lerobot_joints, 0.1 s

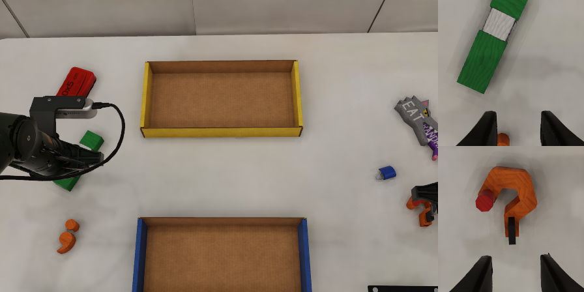R joints -21 82 -40 -3 49 -15, 201 -388 98, -1 0 -100, -7 -100 1, 30. L joints -8 85 -47 1 47 -7, 269 271 128, 17 0 -98, 0 -100 0, 29. Camera -9 -11 857, 40 2 -92, 0 -100 -2
{"right_j1.pos": -20.8, "right_j2.pos": 82.4, "right_j3.pos": -39.7, "right_j4.pos": -3.4, "right_j5.pos": 49.5, "right_j6.pos": -14.9, "right_grip.pos": 30, "left_j1.pos": -8.1, "left_j2.pos": 84.9, "left_j3.pos": -47.1, "left_j4.pos": 1.0, "left_j5.pos": 47.2, "left_j6.pos": -7.3, "left_grip.pos": 29}

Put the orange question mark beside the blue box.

{"right_j1.pos": -20.8, "right_j2.pos": 83.0, "right_j3.pos": -40.3, "right_j4.pos": -2.7, "right_j5.pos": 49.5, "right_j6.pos": -15.8, "right_grip.pos": 31, "left_j1.pos": -8.1, "left_j2.pos": 84.9, "left_j3.pos": -47.1, "left_j4.pos": 1.0, "left_j5.pos": 47.2, "left_j6.pos": -7.2, "left_grip.pos": 30}
